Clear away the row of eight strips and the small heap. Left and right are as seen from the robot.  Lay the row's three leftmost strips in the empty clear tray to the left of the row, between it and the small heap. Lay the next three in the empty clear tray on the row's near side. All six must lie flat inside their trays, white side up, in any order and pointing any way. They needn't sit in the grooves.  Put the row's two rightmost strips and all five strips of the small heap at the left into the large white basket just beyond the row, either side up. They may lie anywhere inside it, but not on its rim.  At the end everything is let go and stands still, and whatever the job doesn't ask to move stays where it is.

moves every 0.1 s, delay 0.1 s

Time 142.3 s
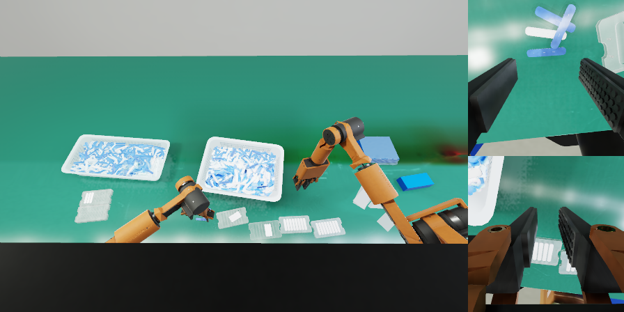C558 R568706346500600500598500520021e612637284 L468727320500600501599500487059e416647263 E500558

L500506500
L500506500500498500500e496499504
L500505500e495499504
L499504500
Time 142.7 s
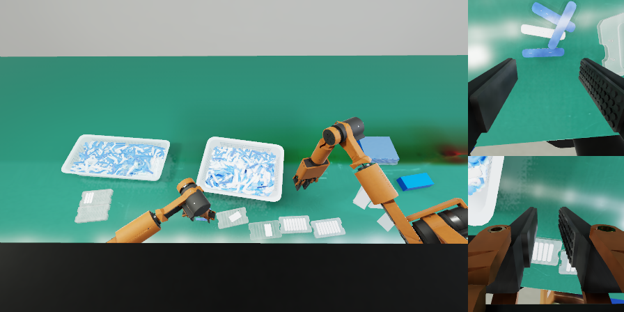C558 R568706346500600500598500520021e612637284 L469730319500600501599500490059e415647263 E500558

L500504500500499500500
L500504500
L499504500499499500500
L500504500499498500500
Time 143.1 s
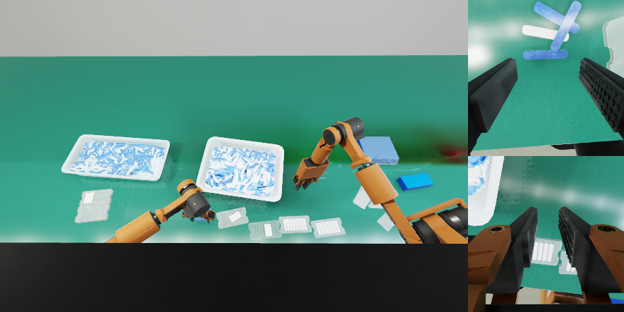C558 R568706346500600500598500520021e612637284 L468732320500600500600500491059e415647263 E500558

L500504500
L500504500
L500504500500499500500
L500504500
